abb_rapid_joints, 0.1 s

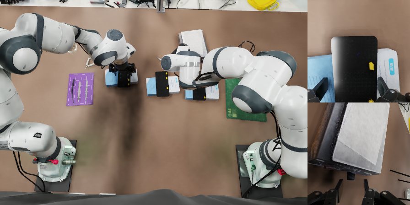R joints 59 41 -16 -105 -46 126 50, 533 -219 41, 45 -58 -68, 30 -62 72, 40. L joints -3 28 -31 -126 28 146 -56, 448 220 31, -1 2 -100, 2 -100 -2, 88. Camera -150 25 1118, 36 1 -93, 3 -100 0
T_ROB_R: MoveAbsJ [59.2,40.9,-15.8,-105.3,-46.5,126.2,50.0], vmax, fine, tool0;
T_ROB_R: g_MoveTo 39.7;
T_ROB_L: MoveAbsJ [-3.1,28.3,-30.5,-125.7,28.2,146.5,-56.0], vmax, fine, tool0;
T_ROB_L: g_MoveTo 87.8;

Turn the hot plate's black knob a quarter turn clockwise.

T_ROB_R: MoveAbsJ [59.5,43.2,-16.3,-103.5,-47.7,126.6,51.3], vmax, fine, tool0;
T_ROB_R: g_MoveTo 39.8;
